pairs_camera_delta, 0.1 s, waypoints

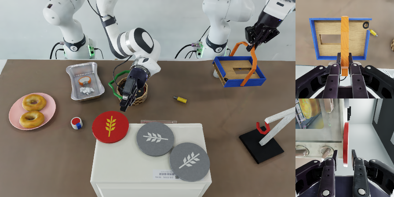R -89 27 836, -33 77 -55, 0 -58 -82, 28. L 393 -193 870, -16 60 78, -97 5 -24, 15. Camera 887, 3 -59 -80

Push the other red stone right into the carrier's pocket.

R: position x=-9 y=+9 z=-6 rotation rx=+0.3 ry=+0.4 rz=-0.2 grip=+1 | L: position x=+0 y=+0 z=+0 rotation rx=-0.3 ry=+0.0 rz=+0.3 grip=-15
